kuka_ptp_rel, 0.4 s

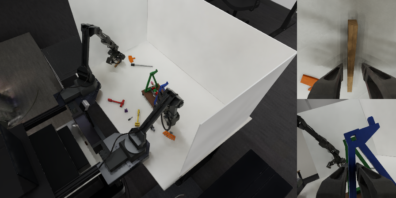R joints -1 47 39 109 109 -156, 335 -99 164, 28 89 35, 93 -15 -34, 11. L joints 26 26 31 -8 19 -168, 362 472 18, 24 9 -97, -37 93 0, 29. Camera -222 -696 1231, 36 46 -81, 79 -61 0

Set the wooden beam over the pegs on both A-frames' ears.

R: GRIP(0.0)
L: PTP_REL {A1 0.06, A2 0.00, A3 0.13, A4 -0.12, A5 -0.11, A6 0.19}
L: GRIP(27.6)
